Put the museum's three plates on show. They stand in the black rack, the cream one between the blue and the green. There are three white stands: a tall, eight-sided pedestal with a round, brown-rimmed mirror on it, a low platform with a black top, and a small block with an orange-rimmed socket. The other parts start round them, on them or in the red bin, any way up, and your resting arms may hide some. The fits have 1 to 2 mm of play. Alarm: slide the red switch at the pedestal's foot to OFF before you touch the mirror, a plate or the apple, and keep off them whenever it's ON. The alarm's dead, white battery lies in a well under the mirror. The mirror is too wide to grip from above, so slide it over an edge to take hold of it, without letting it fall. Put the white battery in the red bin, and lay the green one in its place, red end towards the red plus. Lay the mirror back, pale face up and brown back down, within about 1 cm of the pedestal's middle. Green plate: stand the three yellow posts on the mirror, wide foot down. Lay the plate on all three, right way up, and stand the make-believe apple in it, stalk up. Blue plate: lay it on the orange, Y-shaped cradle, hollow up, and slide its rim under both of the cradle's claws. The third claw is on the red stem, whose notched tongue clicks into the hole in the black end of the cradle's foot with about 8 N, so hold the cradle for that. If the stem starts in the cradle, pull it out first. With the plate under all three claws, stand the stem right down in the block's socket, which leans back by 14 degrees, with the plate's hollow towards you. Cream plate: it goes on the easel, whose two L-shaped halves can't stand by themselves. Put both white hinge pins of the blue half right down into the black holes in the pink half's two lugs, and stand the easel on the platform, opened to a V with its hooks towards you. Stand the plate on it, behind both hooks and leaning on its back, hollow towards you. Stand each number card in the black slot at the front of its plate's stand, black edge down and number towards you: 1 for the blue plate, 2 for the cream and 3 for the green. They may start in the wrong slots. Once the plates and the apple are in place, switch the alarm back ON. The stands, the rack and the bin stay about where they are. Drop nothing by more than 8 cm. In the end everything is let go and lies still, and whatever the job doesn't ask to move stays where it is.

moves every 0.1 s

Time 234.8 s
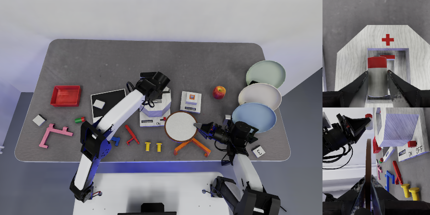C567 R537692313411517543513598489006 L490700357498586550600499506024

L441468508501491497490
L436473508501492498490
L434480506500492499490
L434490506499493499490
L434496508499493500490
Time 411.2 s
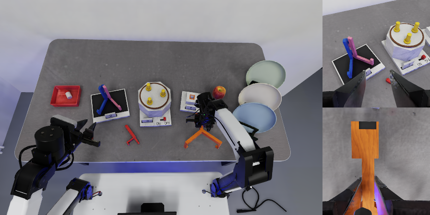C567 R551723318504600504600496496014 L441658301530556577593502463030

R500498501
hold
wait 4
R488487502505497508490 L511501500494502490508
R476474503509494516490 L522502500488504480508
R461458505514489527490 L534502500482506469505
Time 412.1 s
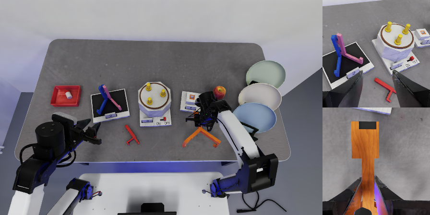C567 R546716319491599510600509500014 L446659302540558571591484461038

R452450507517486532490 L540500499479507464500
R447444508519485536490 L543498500478507461500
R447442508519485536490 L543498500478507461500
R448441507520485536490 L542497501478507461500
R448440507520485536490 L541495501479507461500
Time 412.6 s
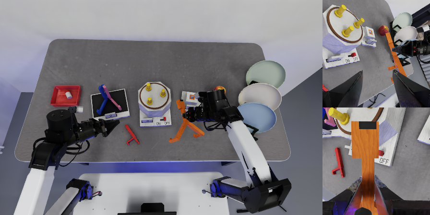C567 R523690321438574527578556527014 L463661304578541547558425469038

R448439507520485537490 L541494501479507460500
R448440505520485537490 L540492502479507460500
R449438505520485537490 L532490502483505467500
R450435504521485537490 L524488502488504474500
R460444503518487531490 L520489502490503478500
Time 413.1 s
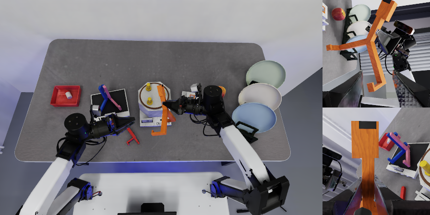C567 R501664322405521523530576558014 L478662305594506533510401491038

R470454501515490525490 L519492502490503480500
R484473500509494515490 L520492502489503478500
R494487498504497507490 L521492502488503476500
R500496498 L513492502493502484500
L503491501498500492500
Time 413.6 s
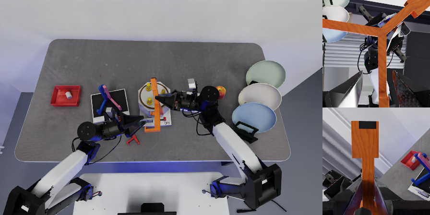C567 R495655323402502518513575565014 L486661306594484529482402506038

L499494501
hold
hold
hold
hold
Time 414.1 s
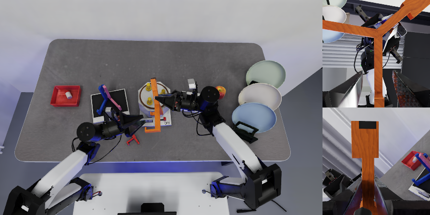C567 R495655322401501517512574566014 L486660306594483529480402506038

hold
L511497503500498500500
L521494506500496500500
L526494509500495500500
L526497511500496501500
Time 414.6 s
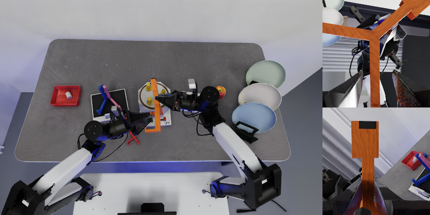C567 R495655322401501517512574566014 L493658308593482533479402505038

L523498510
L521498509
L512500506
L504501503
L501502501
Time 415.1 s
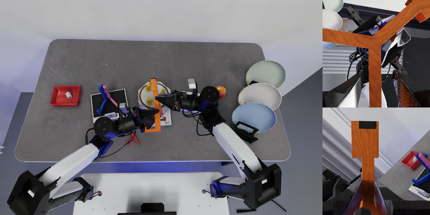C567 R495655322401501517512574566014 L500657311593482534480402505038

hold
L501501501500500500461
L501501501500500500461
L500500500500500500475
L500499500500500500487
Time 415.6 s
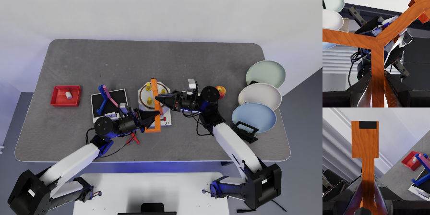C567 R495655322401501517512574566014 L500657311593483534480402506013

L500499500500500500487
L500499500500500500487
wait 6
R500501500500500500518
R499501500500500500518
R500501500500500500515
hold
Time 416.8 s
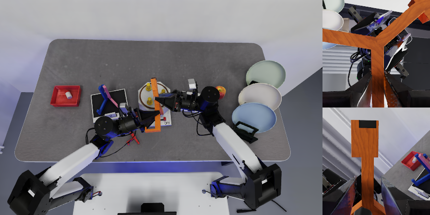C567 R495655322401501517512574566030 L500657311593483534480402505014

R514501497
R528501494
R543501494500506494500 L508514498507506509490
R551502494499511488500 L515528497514512518490
R556507498497520478500 L523545494520518527490
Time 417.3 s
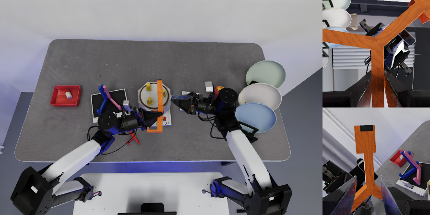C567 R512655322404511527526571565031 L504662311597493524494400497014

R558510501496526471500 L526553493524521532490
R560513502496530467500 L526557492526523534490
R562515502496530466500 L525558491526524534490
R563513502496530467500 L524560491526524534490
R564510502497531467500 L522560492526524534490
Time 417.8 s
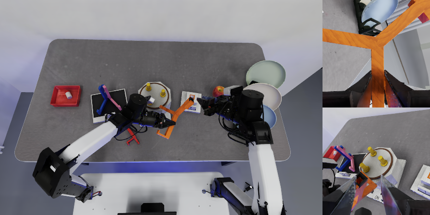C567 R539660326442551563581545537031 L517684311591541497536417457014

R565508502497531467500 L521559493527524534490
R566506501498531467500 L520558493526524534490
R558504500498527472500 L519558494526523535490
R549502500499523476500 L518557495525523535490
R528499500500514486500 L517558496524522534490
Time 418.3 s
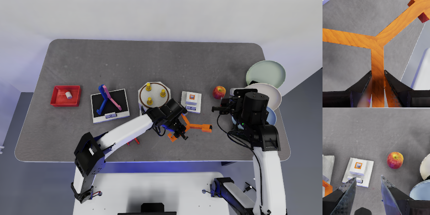C567 R564665329497566575600504500031 L531708309555584496545467417014

R513498499500507494500 L516558496524522534490
R504497499 L509554498517516526490
R502497499 L503549498511511518490
R501497500 L499539501505505510490
R501497500 L499532503502502505490
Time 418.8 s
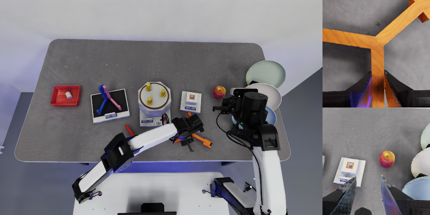C567 R566665329502566575600501497031 L536729308526596506532497405014

R501497500 L500519501
R501498500 L499511499
L498506499
L498506498
L498505498
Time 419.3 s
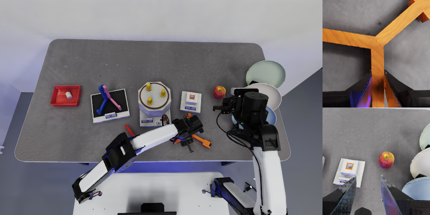C567 R566664329502566575600501496031 L536732308525597506531498405014

L499504499
hold
hold
hold
hold
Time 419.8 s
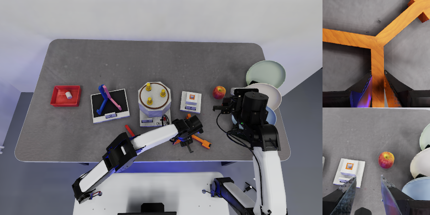C567 R566664329502566575600501496031 L536733307525597505531497405014

R508506502501510503500 L500499499500500500518
R516513503502521507500 L500500500500500500518
R525521506503532510500 L500500500500499500515
R530524507503538512500
R532524508504540513500 L496485499
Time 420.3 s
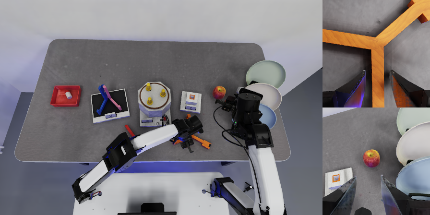C567 R574671333524566571590513458031 L536732307525597505531497405030

R532525507504541513500 L492470498
R532526506504542513500 L486455505503510502500
R532525505504542513500 L482449513506520504500
R533526504504542512500 L464460522507531508500
R532524504504542512500 L450471526507537511500
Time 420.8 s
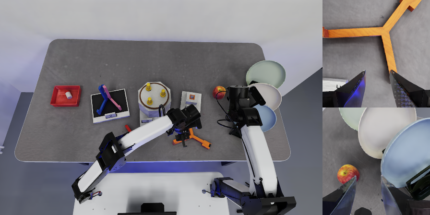C567 R588682340550571549542529414031 L527714313522598505506504400030

R527521502503536510500 L437485524505533510500
R522518500503530508500 L431493519503527509500
R513510498501518504500 L429496516502523507500
R507504497500508501500 L431497516501523506500
R503501497 L431498516501524506500
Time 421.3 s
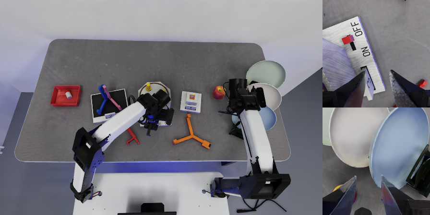C567 R595687342557575534510534407031 L493710322510599502468505405031

R503501498 L431499514501525506500
R502501498 L433506505500533507500
R502501498 L434512499499541507500
R502501498 L449516494498540506500
R501501498 L464515491498536505500
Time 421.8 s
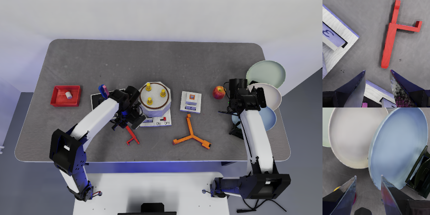C567 R596687342557575533510534407031 L464715323500600497427498432031

L482508494499522503500
L493501496499511501500
L498499497499504500500
L498499497
L499499496
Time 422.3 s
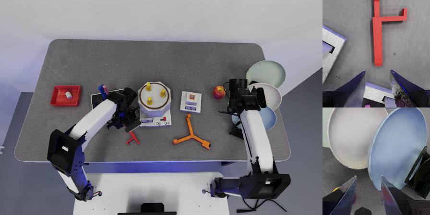C567 R596687342558575533510534406031 L461717323499600497417497444031

L499499496
L499499497
L500500497
L500500498
hold
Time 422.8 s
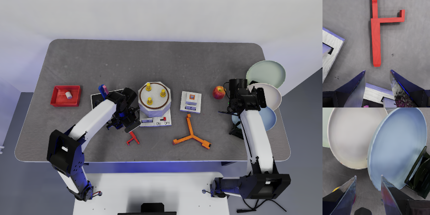C567 R596687342558575533510534406031 L461716322499600496417497444031

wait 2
R507509505
R515518511500501500500
R519523514
R517522515
R515519514
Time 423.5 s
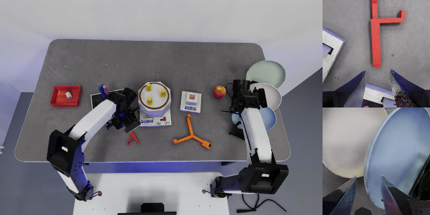C567 R603696345559575531508532406031 L461716322499600496417497444031

R513518513
R507510509
R502503506
R499500504
R499500503
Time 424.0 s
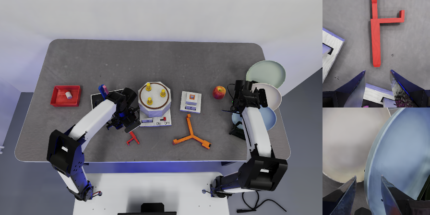C567 R606700348559575531509533406031 L461716322499600496417497444031

R499500503
R499500502
hold
hold
R500500501501501499469
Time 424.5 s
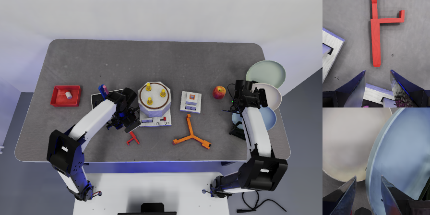C567 R606700348558575532509533406024 L461716322499600496417497444031

R500499501501501499469
R500499500500501499482
R501499500500500500494
R501499500500500500494
R500499500500500500494
R501487503502500499494
R503474505503500498494
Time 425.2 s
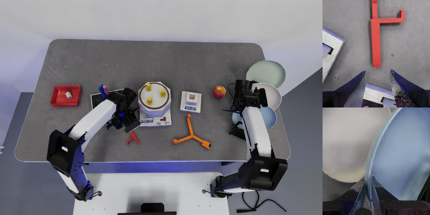C567 R606698348558575532509533406006 L461716322499600496417497444031

R505462508505500497494
R506458510506500497494
R505460509506500497494
R505465507504500497494
R504480502
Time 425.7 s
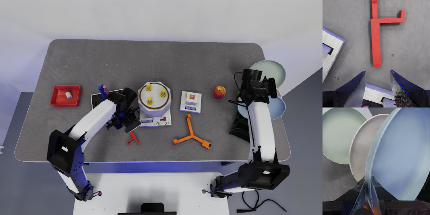C567 R607681353560570539510542410006 L461716322499600496417497444031

R503493498
R502499497
R502499498
R502498498
R502498499
R502498499
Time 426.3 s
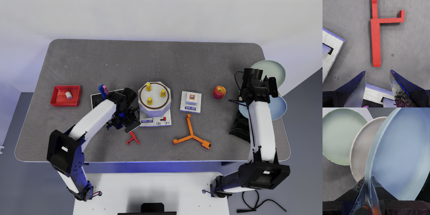C567 R607681353560570538510540409006 L461716322499600496417497444031

R502498499
hold
hold
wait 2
R486503492494494496495
R473507484488487492495
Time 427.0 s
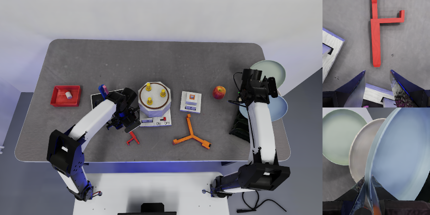C567 R605681351561569538515537408006 L461716322499600496417497444031

R461512477482481488495
R459515474479479486495
R458516473478478486495
R459516472478477486495
R461517472479477487495
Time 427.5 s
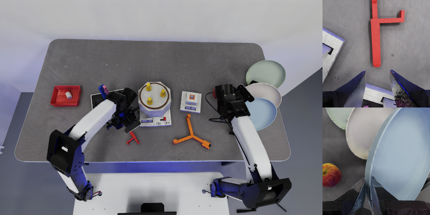C567 R585688336562568540552502415006 L461716322499600496417497444031

R462518472479476487495
R463519473479476487495
R463520473480476487495
R464522474480476487495
R465522474480475488495
